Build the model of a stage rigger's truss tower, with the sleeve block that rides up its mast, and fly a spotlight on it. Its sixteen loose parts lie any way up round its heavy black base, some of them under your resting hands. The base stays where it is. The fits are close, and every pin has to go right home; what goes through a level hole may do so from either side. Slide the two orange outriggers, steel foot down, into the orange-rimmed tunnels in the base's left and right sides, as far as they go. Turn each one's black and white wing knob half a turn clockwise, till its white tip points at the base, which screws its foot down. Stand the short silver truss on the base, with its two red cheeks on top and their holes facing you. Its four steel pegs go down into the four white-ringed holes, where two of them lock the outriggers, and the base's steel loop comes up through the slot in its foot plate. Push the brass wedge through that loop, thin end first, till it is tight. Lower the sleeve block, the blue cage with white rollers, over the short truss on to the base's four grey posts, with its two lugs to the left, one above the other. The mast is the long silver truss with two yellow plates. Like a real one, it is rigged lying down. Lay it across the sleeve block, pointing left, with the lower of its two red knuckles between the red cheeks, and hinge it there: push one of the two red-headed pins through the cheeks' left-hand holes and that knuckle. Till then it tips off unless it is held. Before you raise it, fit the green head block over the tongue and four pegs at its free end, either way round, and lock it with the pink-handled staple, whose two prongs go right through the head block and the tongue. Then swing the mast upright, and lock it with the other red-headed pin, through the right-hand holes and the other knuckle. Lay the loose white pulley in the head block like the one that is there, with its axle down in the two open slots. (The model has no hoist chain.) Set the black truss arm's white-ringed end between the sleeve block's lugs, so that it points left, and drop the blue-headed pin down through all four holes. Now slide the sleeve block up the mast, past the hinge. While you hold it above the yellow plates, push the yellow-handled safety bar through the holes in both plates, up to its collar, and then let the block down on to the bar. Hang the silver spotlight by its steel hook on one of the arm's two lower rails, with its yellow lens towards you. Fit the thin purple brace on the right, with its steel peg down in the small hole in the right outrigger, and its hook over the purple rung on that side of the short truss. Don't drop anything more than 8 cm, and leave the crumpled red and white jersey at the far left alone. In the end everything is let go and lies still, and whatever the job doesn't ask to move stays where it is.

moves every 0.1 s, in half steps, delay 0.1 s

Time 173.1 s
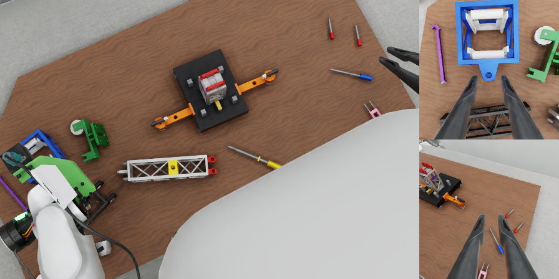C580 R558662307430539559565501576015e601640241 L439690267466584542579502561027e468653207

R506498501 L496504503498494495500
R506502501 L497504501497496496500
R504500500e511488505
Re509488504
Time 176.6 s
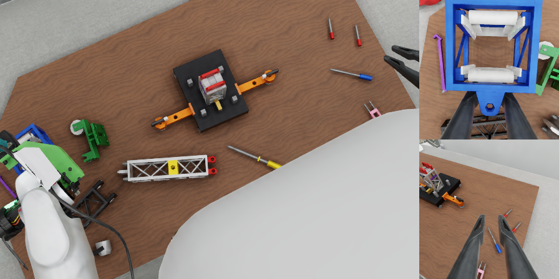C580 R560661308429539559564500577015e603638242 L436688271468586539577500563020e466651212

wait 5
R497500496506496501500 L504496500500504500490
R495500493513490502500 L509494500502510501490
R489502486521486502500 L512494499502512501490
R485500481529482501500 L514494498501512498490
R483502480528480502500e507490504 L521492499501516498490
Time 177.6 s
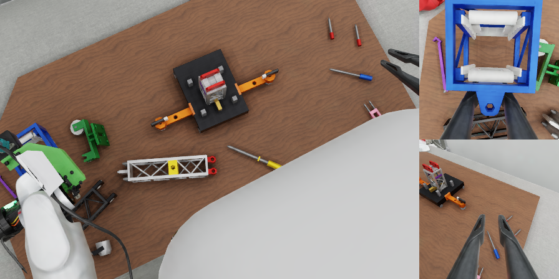C580 R558661306424531557558490581015e602639241 L437687271469585542581500559020e466651210

R481502480528480502500e510486512 L526490497502520501490
R489504486516488499500 L517494497502512501490
R488502488516488499500 L517494497500512500490
R483502485524484501500 L523492498502516501490
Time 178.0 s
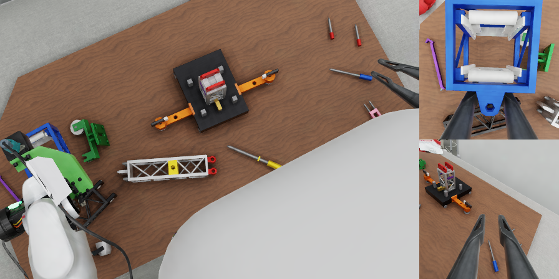C580 R555662302417521552548477585015e603638242 L441685270473585546586500550020e465652208

R485502490517488502500 L519494498502514501490
R485502490515488501500e501498512 L521496497500512500490
R480502486522486500500e500498513 L526494497502516501490
R482502487518488500500 L521496497502514501490
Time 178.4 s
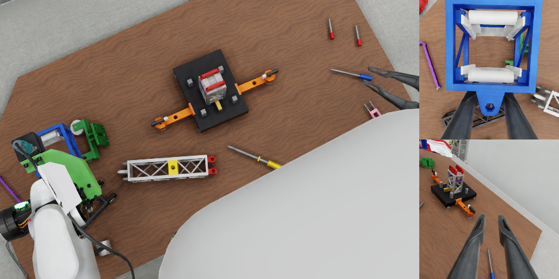C580 R551662299412514546539464585015e602639243 L445683270477584549591500541020e465652205

R481502488517488502500 L521496497500512500490
R478502487521484502500 L526494497500516500490
R479502488520486501500 L524496496502514501490
R479504488520488501500 L524496496502514501490
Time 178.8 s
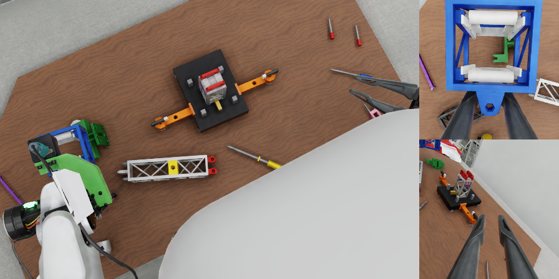C580 R547663296408508538530453583015e601640245 L449682269482583552595501532020e466652203

R478504487521486502500 L526496497502516501490
R478504487519486503500 L524496496501514498490
R477504489519486503500 L526498497501514498490
R475504488520486501500 L526498497502514501490
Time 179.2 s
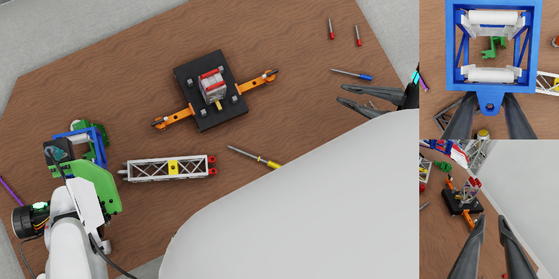C580 R543664293404502529523441578015e599642246 L454681269487582555597501523020e466652201

R475502488520488501500 L526498497502514501490
R476504486520486501500 L526498497502514501490
R476504486520486501500 L526498497502514501490
R475504488519486503500 L526498497502514501490
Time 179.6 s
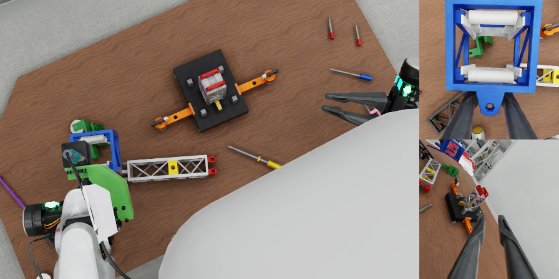C580 R538665290402499520515430570015e596644248 L459680268491581557599501514020e466653200

R484502492513492502500 L517498497500510500490
R484502492513492502500 L517498497500510500490
R477504489517488502500 L523500498500512500490
R473504487520486501500 L526500497502514501490
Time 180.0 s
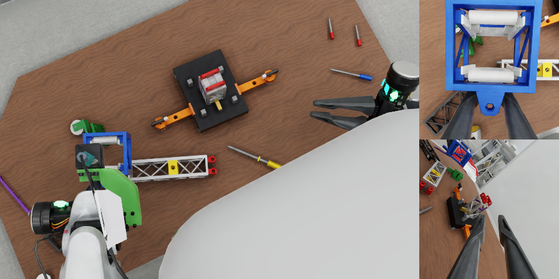C580 R534666288401496512511423563015e594646250 L463679268495581558600501506020e466653199

R484502492511492501500 L517500497502510501490
R484502492511492501500 L517500497500510500490
R478504489517488502500 L523500498500512500490
R475504488520486501500 L526500497502514501490
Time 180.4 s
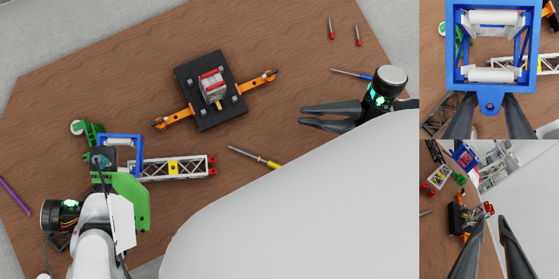C580 R530667286400495504506417555015e592647251 L467679268499580559600502498020e466653198

R482502491513492502500 L516500499502508501490
R482502491513492502500 L516500499500508500490
R477506489518488500500 L523500498500512500490
R475504488520486501500 L527500500502514501490
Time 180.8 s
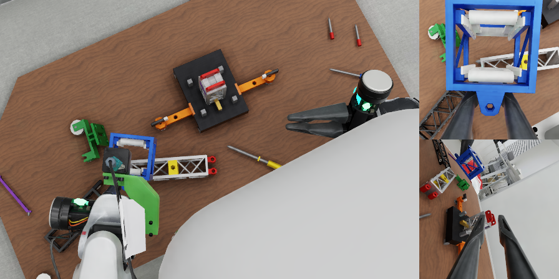C580 R525668283400495496503411545015e589648253 L471679267503580560600503491020e467653197

R484502492511490501500 L518500500502510501490
R482502491511490501500 L518500500500510500490
R477504489517488502500 L522502500502512501490
R475504488520486501500 L525500499503514499490
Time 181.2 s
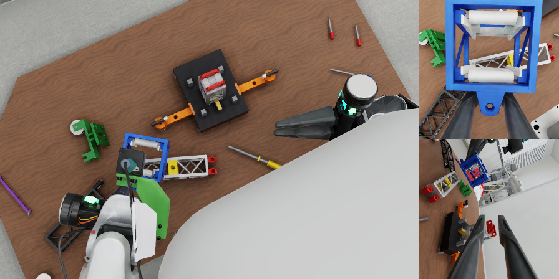C580 R521669281401496487500406535015e586649255 L475679267507580560599504484020e467653197

R484502492511492501500 L518500500501510498490
R484502492513492502500 L516502499500510500490
R477506489518486500500 L522502500502512501490
R473504487520486501500 L524502501502514501490
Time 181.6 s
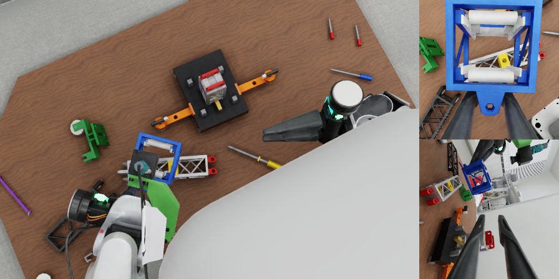C580 R517670279402497479497403525015e583650257 L478679267511579560597504476020e467653197

R484502492513492502500 L515500501502510501490
R486502493511492501500 L513500502502508501490
R482504491513490500500 L517502502503510499490
R480502490515488501500 L519502503503512499490
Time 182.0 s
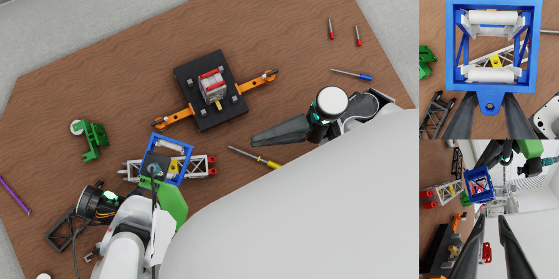C580 R514671277404500472496401514015e580651258 L482679267515578560595505470020e467653198

R482502491513490500500 L517502502500510500490
R489502495508494502500 L511500501
R491502496508494502500 L509502500500506500490
R489502495509492500500 L511502501502508501490
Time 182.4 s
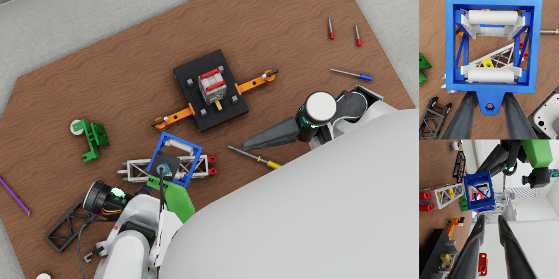C580 R511672275406502467496400506015e577651260 L484680267518578560593505464020e467653198

R487502494511492501500 L510502503502508501490
R487502494511494501500 L510504503500506500490
R489502495509494500500 L510504503500506500490
R491500496507494499500 L510502503500506500490
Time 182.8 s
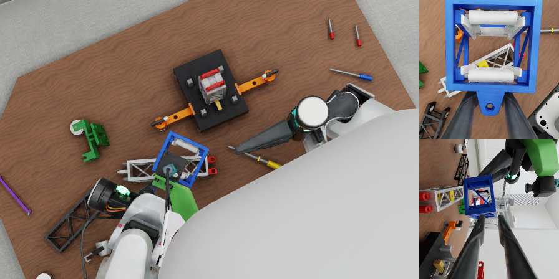C580 R509672274407504462496400499015e575651261 L486680268521578559592506460020e468653199

R491500496506494501500 L508500502500506500490
R491500496506494501500 L508502502
R493502496506496501500 L507502499500504500490
R493500496506496501500 L506502501500506500490
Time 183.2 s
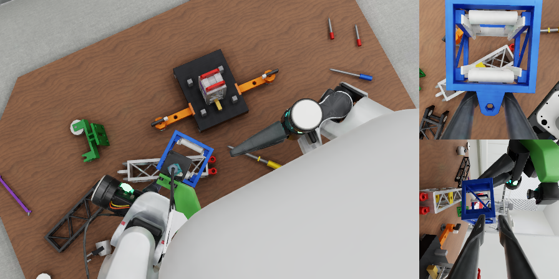C580 R507673273409506459497400494015e574651261 L487680268522578559590506458020e468653199

R493500496504496500500 L506502501
R495500497504496500500 L506502501501504498490
R495502497504496500500 L506502501
R493502496506496501500 L506502501500504500490
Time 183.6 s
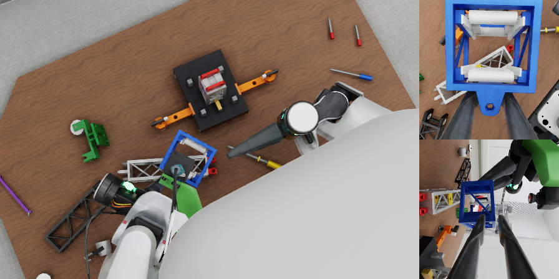C580 R506673273410507457497400491015e573651262 L488681268524577559589507455020e468653200

R493500496506496501500 L508502502
R495500497504496500500 L506502501500506500490
R495500497504496500500 L506502501
R495500497504496500500 L506502501
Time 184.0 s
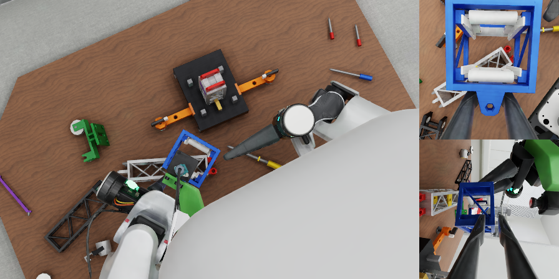C580 R505673272411508455497401487015e572651262 L489681268525577558588507453020e468653200

R493500496506496501500 L506502501500504500490
R495500497 L504500500
hold
hold
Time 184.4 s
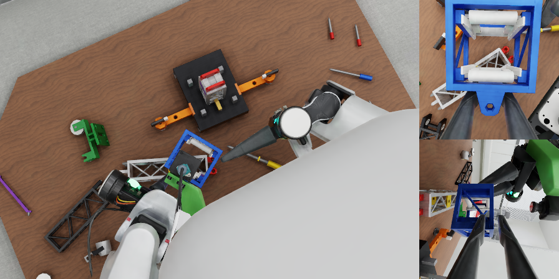C580 R504673271412509454498401484015e571652263 L490681268526577558587507451020e468653201

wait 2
R495502497
R488502497
R487502496
R488502497
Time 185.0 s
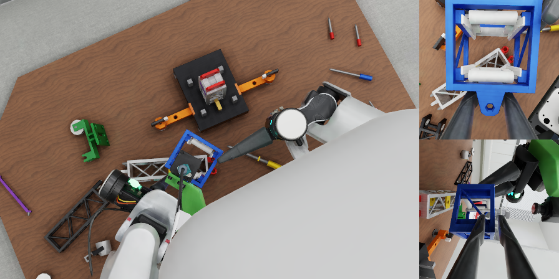C580 R503673271412509454498401484015e570652263 L490681268526577558587507451020e468653201

R488500497
R490500497498498499500
R493502496
R494500495
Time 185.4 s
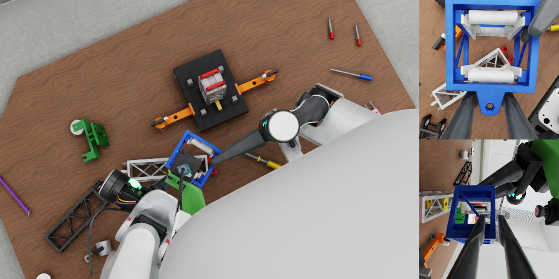C580 R501674270412509453498401484015e568652263 L490681268526577558587507451020e468653201

R494500495
R493500496
R495500497
R494500499
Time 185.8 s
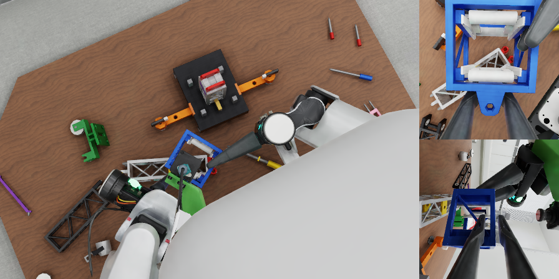C580 R499674269412509453498401484015e567652262 L490681268526577558587507451020e468653201

R494500499
R494500499
R494500499
R494500499
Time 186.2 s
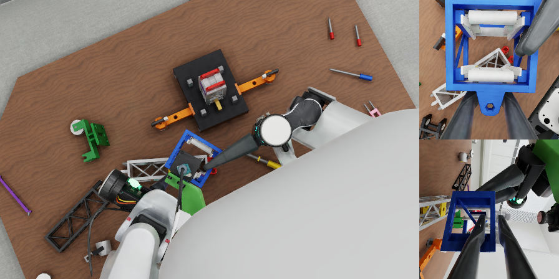C580 R498674269413509452498401484015e566652262 L490681268526577558587507451020e468653201

R496500500
R494500499
R494500499
R494500499
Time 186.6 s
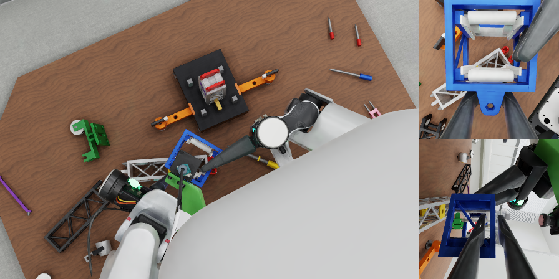C580 R497674268413509452498401484015e566652262 L490681268526577558587507451020e468653201

R496500500
hold
hold
R498500504500502500485
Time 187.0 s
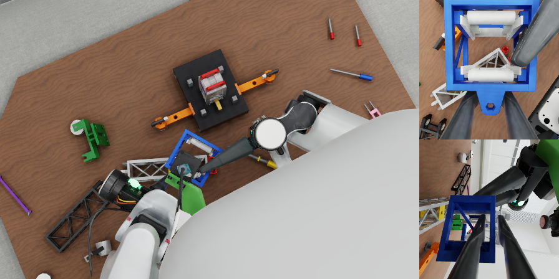C580 R497674268413509452498401485014e565653262 L490681268526577558587507451020e468653201

R498500504500502500485
R500498500500500500495
R500500500500500500495
R500500500500500500495
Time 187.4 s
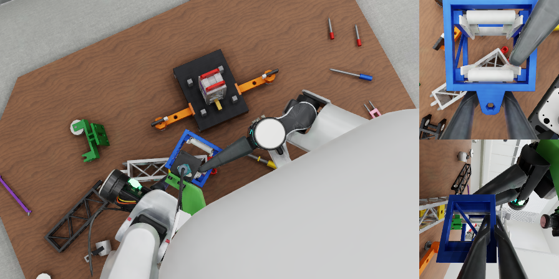C580 R497674268412509453498401484005e565653262 L490681268526577558587507451020e468653201

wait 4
L500500500500500500514
L500500500500500500506
hold
hold
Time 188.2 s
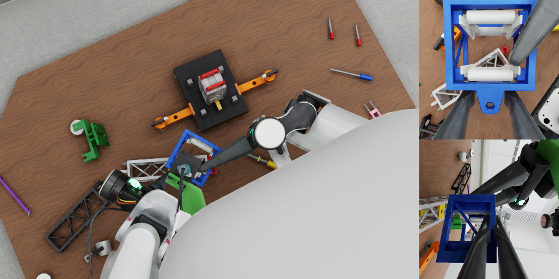C580 R497674268412509453498401484005e565653262 L490681268526577558587507451027e468653201

hold
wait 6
L496492494
L494482486
L494488490
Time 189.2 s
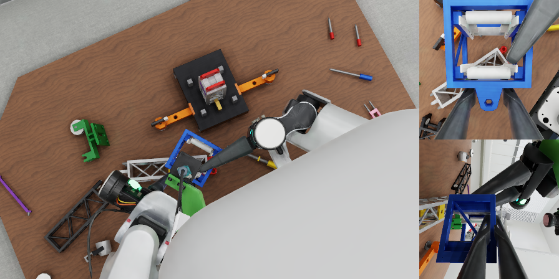C580 R497674268412509453498401484005e565653262 L490680267527577558587507451026e467653200

L493488492
L491482487
L488478483
L490478484
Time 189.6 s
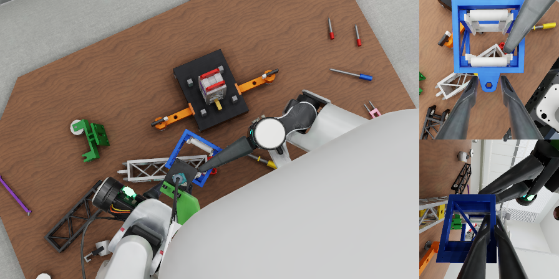C580 R497674268412509453498401484005e565653262 L489676265527577558587507450026e466652198

L490478484
L491482487
R500490509500504500495 L495492493
R503482517499506502495
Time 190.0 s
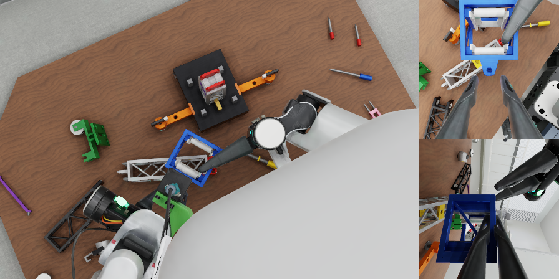C580 R497674268412509453498401484005e565652262 L487672262527577558587507450026e464651195

R505480522499508502495
R503480521497508501495
R503480521497508501495
R502482523497514501495
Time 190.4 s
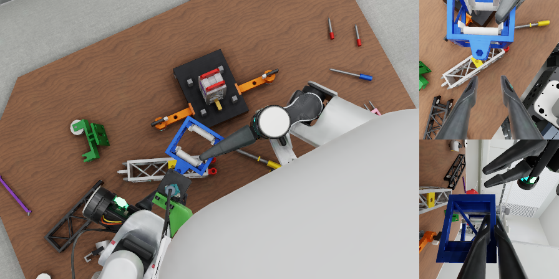C580 R497669272410508457498401486005e567652263 L487672262527577558587507451026e464651195

R503482526496520503495
R506484525495522502495
R504492515497514501495
R503494517496512503495
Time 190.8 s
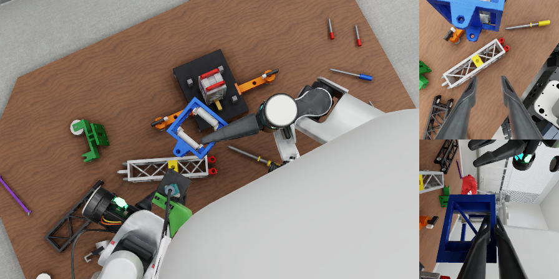C580 R497666277405505469498401489005e570652262 L487672262527577558587507451026e464651195

R503490526496518503495
R504488529495522502495
R503494517497514501495
R503496517497514501495
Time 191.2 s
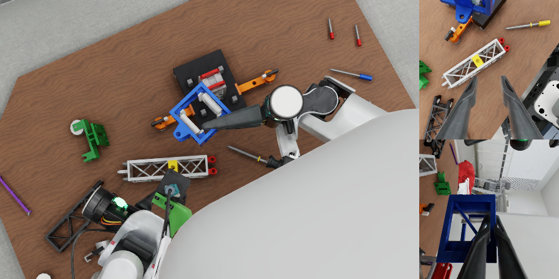C580 R498664281402503480499400492005e571652261 L487672262526577558587507451026e464651195

R504494524495518502495
R504494524495518502495
R503496517497514501495
R503498517496512503495
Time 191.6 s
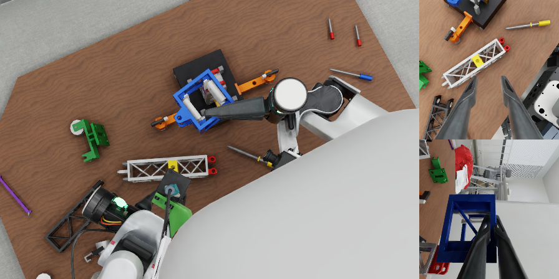C580 R498663285400501492499400495005e571653260 L487672262526577558587507451026e464651195

R502500519495514502495
R502500519496514500495
R504498515497514501495
R502498514497512501495
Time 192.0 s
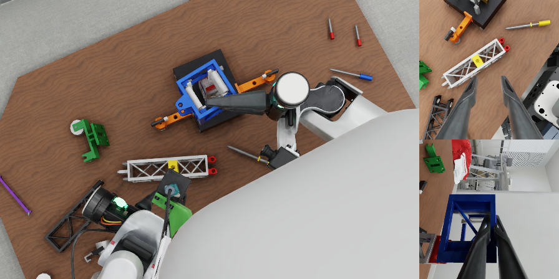C580 R498662289400500501500400497005e571653259 L487672262526577558587507451026e464651195

R501502512497508501495
R503504513499506502495
R503502513
R502502510500504500495
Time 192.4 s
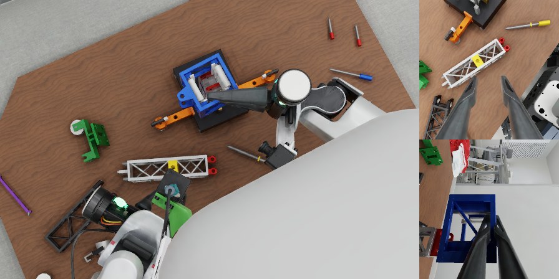C580 R499663291400499507500400499005e571653259 L487672262526577558587507451026e464651195

R500502509498504499495
R500502509
R500502509500504500495
R501502507
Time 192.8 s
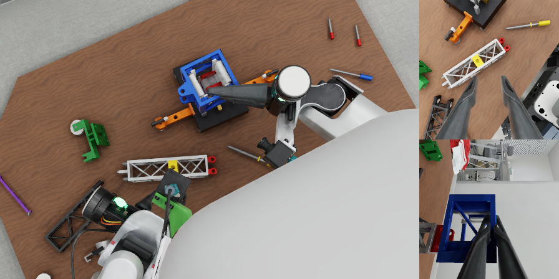C580 R499663293400500509500400500005e571653259 L487672262526577558587507451026e464651195

R503502508499504502495
R503500508
R501500507
R501502507500504500495
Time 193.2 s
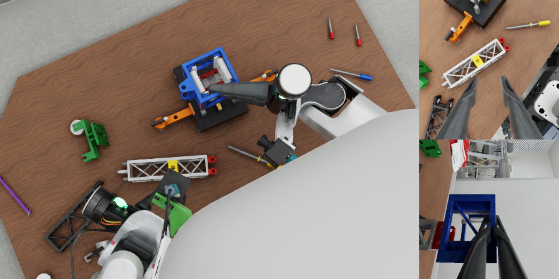C580 R499663294401499511501400500005e570653259 L487672262526577558587507451026e464651195

R501502507
R501502507
R501502507500504500495
R501500507
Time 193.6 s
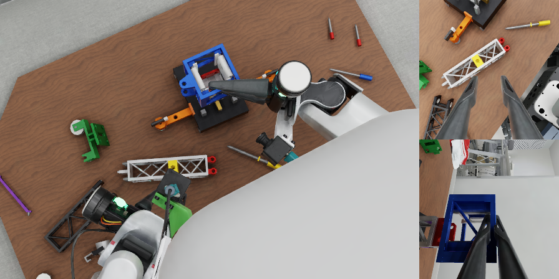C580 R499664295401499512501400500005e570653260 L487672262526577558587507451026e464651195

R502502505
hold
hold
hold
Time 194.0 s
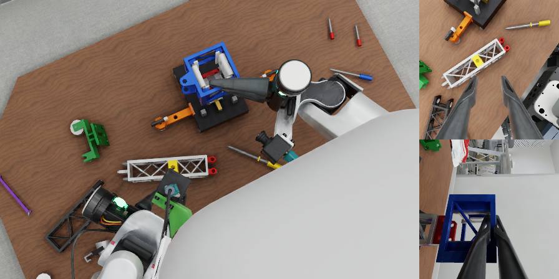C580 R499664296401500514501400500005e570653260 L487672262526577558587507451026e464651195

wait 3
R500502500
R500504500
hold
hold
R500502500
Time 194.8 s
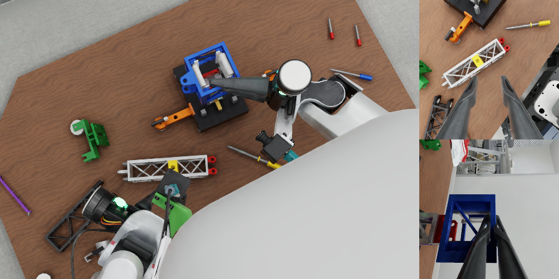C580 R499664296401499514501400500005e570653260 L487672262526577558587507451026e464651195

R500504500
R498504499
R500504500
R500504500
